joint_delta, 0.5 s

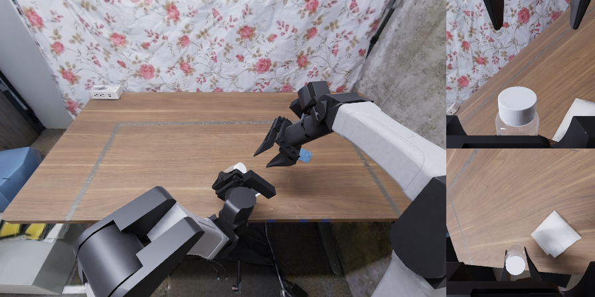R joints 8 107 98 -55 -29 39, 388 -85 182, 30 53 -79, -31 -73 -61, 49. L joints -47 112 44 58 -43 34, 398 19 80, 99 -7 -14, -14 -74 -65, 42. Camera 11 43 627, 69 -3 -73, -3 -100 1

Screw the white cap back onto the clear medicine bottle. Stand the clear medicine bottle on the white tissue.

R482404447486665313499 L521529493566620283458
